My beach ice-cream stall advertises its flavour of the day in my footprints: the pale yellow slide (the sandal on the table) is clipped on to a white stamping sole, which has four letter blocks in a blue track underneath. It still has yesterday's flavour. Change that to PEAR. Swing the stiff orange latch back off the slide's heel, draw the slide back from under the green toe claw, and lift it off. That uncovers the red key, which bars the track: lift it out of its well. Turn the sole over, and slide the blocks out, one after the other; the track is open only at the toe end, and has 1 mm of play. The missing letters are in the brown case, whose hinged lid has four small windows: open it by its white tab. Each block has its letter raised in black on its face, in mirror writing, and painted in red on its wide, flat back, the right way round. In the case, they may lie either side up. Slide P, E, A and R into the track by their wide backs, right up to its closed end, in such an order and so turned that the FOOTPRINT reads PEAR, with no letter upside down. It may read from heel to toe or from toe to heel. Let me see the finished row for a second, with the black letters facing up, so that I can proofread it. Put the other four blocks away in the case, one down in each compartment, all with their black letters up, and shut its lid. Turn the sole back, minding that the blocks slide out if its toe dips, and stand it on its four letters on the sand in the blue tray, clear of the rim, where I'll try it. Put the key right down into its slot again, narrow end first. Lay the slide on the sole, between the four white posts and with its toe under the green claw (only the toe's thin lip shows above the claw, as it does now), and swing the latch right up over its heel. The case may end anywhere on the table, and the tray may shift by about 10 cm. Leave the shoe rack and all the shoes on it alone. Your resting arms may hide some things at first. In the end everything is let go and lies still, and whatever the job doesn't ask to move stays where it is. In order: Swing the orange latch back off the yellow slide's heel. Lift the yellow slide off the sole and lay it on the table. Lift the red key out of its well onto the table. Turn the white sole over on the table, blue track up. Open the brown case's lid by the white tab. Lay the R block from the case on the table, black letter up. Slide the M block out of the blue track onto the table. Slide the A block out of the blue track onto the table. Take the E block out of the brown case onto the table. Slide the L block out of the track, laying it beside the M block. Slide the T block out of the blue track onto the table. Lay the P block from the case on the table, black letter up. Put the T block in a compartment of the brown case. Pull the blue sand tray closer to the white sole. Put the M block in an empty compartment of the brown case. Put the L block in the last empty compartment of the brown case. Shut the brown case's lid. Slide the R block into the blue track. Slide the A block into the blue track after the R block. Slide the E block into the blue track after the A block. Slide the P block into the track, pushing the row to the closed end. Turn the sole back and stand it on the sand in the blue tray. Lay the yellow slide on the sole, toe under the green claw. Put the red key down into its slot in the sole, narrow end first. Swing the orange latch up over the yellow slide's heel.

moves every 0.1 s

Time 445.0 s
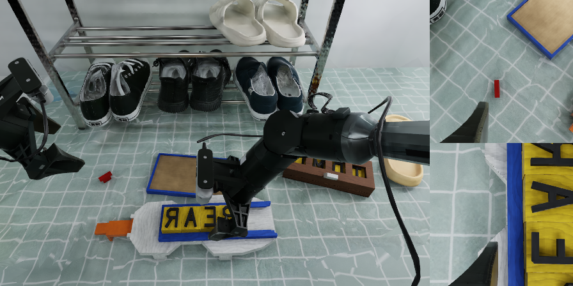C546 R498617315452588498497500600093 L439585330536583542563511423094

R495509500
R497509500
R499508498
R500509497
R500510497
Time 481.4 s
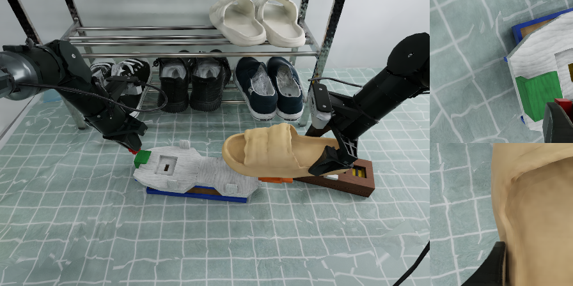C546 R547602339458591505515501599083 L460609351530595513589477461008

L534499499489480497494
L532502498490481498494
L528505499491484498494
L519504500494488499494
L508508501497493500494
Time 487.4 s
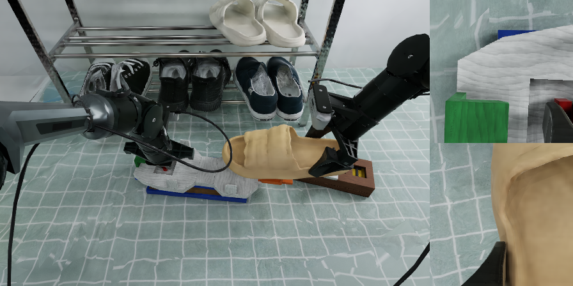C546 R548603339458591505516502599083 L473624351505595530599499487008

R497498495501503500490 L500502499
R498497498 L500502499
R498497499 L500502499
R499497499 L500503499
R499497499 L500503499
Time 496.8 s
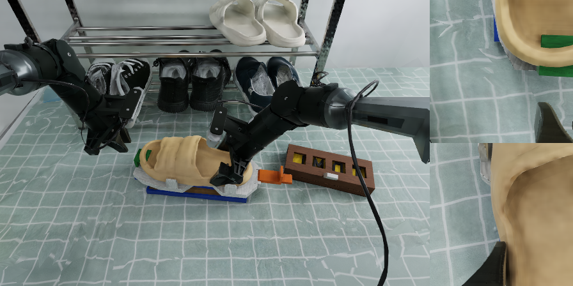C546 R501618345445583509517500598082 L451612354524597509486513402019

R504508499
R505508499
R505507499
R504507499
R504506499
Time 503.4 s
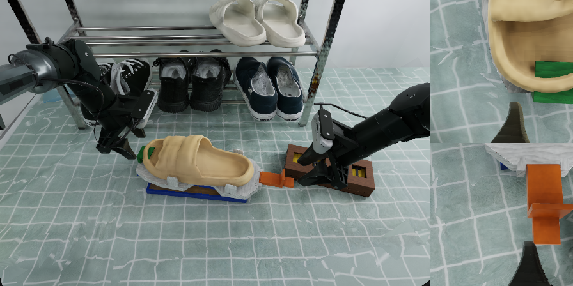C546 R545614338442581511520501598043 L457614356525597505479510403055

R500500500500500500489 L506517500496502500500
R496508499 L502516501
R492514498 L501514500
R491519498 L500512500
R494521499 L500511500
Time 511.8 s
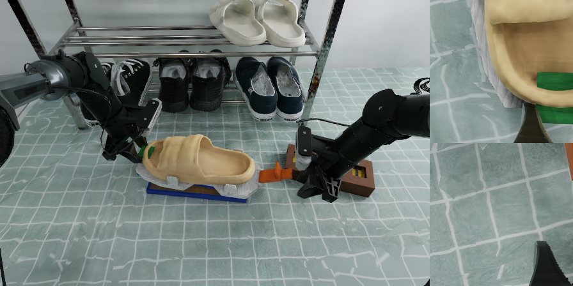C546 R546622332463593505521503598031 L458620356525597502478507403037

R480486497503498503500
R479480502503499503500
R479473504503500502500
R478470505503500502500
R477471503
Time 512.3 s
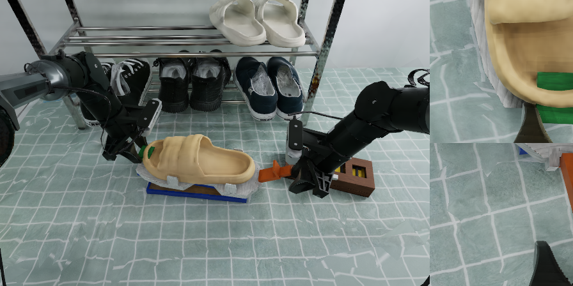C546 R540617333463592507522501598031 L458620356525597502478507403037

R473473503502498502500
R470475503502498502500
R468478503502498503500
R469482502501498502500
R476487501
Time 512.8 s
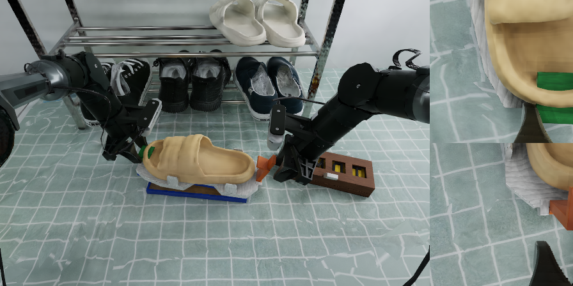C546 R531610335462592508521500598031 L458620356525597502479507403037

R478491501
R480493501
R480493501
R481494499
R485495498
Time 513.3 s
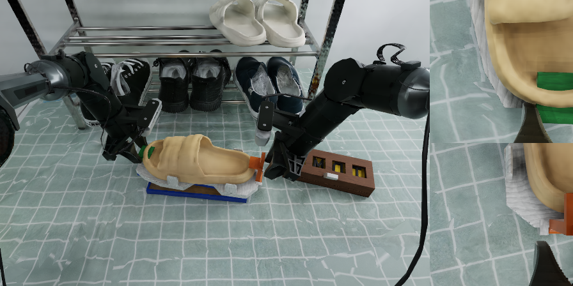C546 R527609336463592507521501598031 L458620356525597502478507403037

R488495498
R490495498
R490495498
R493495498
R496495497501498502500
R499495497
R502495496
R501495496
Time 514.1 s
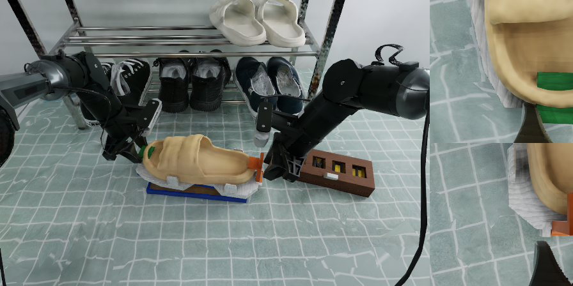C546 R527610336463592507520501598031 L458620356525597502478507403037

R500495497
R500494499
R500494499
R500494499
R500494499
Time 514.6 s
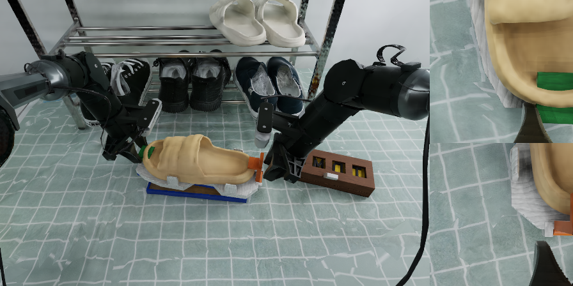C546 R527609335462592507519501598031 L458620356525597502478507403037

R500496499
R500498499
hold
hold
hold
R501485500 L500500500500500500520
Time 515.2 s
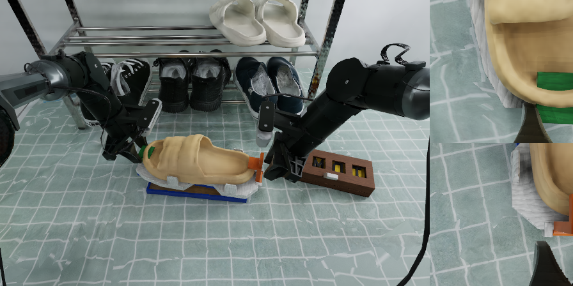C546 R527608335461592507519500598031 L458620356525597502478507403038

R501470500 L500500500500500500520
R501464500 L499500500500500500516
R503469496
R507479492 L498500501
R515485482 L494491500
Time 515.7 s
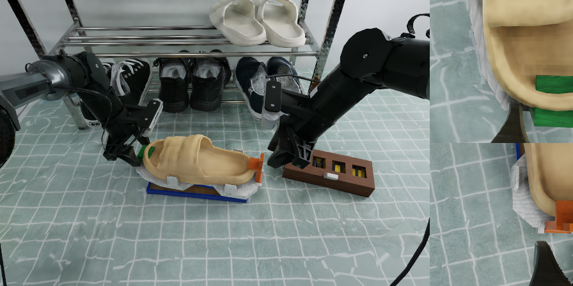C546 R527597334459591508519500598031 L458620355525597501478507403055

R521486474 L491482499
R522489473 L491479499
R519492475 L490474488503499501500
R517494479 L491472479504499501500
R515496482 L492474472503499501500
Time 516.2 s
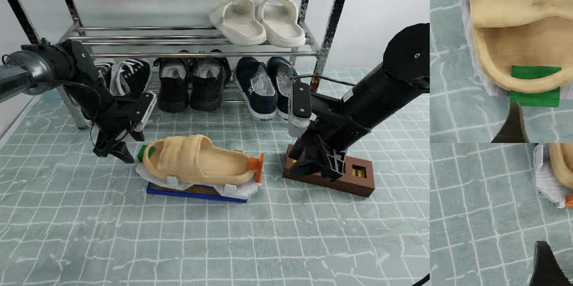C546 R534591323459591508520500598031 L457612351526597503478509403055

R511498488 L493483479
R507500494 L493487483502499501500
R504501498 L493489484
R503502499 L493489485502499501500
R503502500 L494490487
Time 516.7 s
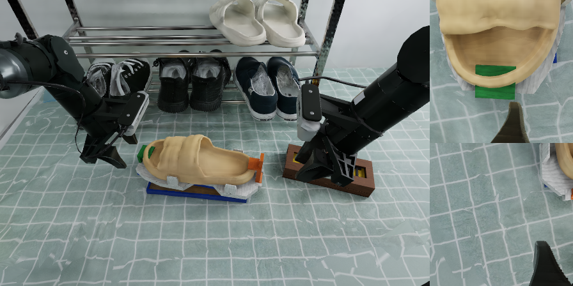C546 R536590321459591508520500598031 L456606343526597505479511403055

R502502500 L494491490
R502501500 L494493491502499501500
L494494492
L494494492
L494494493502499501500
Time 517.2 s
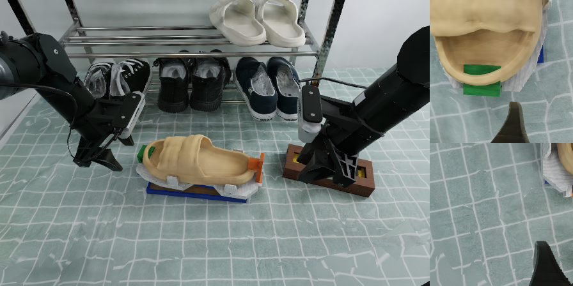C546 R537591321460592508520500598031 L455604340526596507479512403055

L495495494
L495496496
L495498499
L495499500
L495499500
L495499500
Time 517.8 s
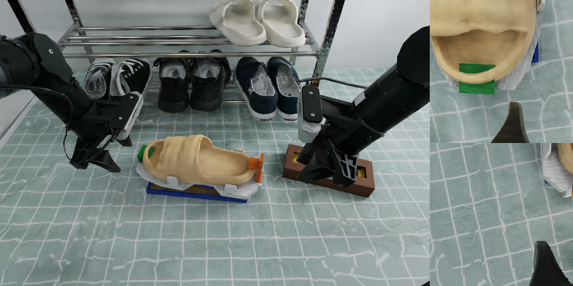C546 R537591321460592508520500598031 L455603338525596507480513403055

L496499500
L497499500
L498500501
hold
hold
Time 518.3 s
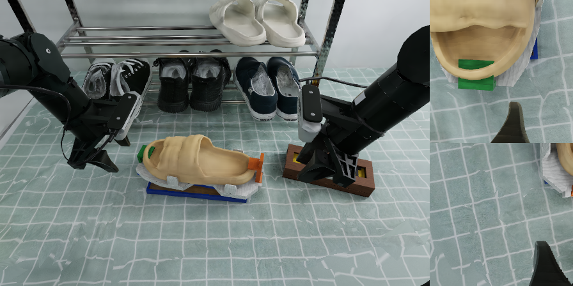C546 R536591321460591508520500598031 L454602338525597508480513403055

hold
hold
hold
hold
hold
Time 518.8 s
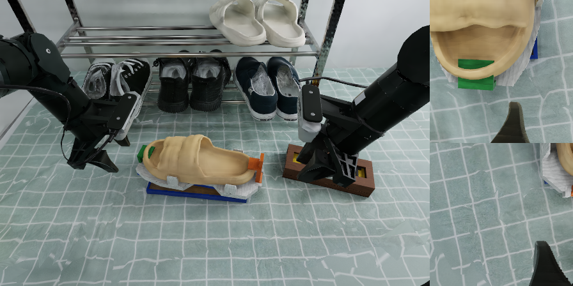C546 R536591321460591508520500598031 L454603338525597508480513403055

hold
hold
hold
hold
hold
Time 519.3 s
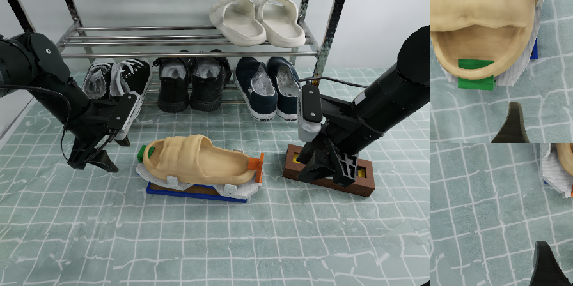C546 R536591321460591508520500598031 L454603338525597508480513403055

done
